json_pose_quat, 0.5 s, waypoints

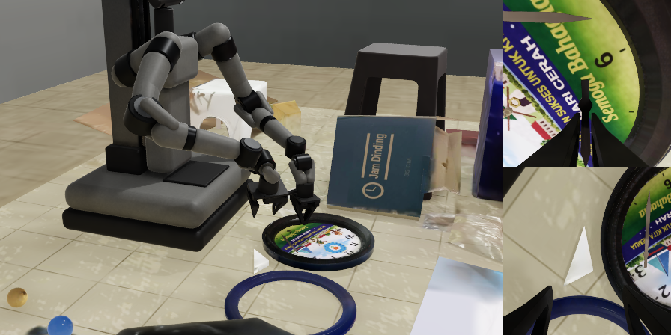R 369 -157 170, -22 26 -94, 76 64 0, 59. L 430 56 58, 1 -1 -100, -65 76 -1, 10. Camera 894 -1642 881, -33 88 -34, 93 35 0
{"right": {"position": [0.369, -0.157, 0.170], "rotation": [0.159, -0.415, -0.893, -0.072], "gripper": 0.059}, "left": {"position": [0.430, 0.056, 0.058], "rotation": [0.001, -0.349, 0.937, -0.005], "gripper": 0.010}}

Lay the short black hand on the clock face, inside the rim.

{"right": {"position": [0.369, -0.157, 0.171], "rotation": [0.159, -0.415, -0.893, -0.073], "gripper": 0.060}, "left": {"position": [0.430, 0.055, 0.047], "rotation": [-0.001, -0.348, 0.938, -0.006], "gripper": 0.004}}
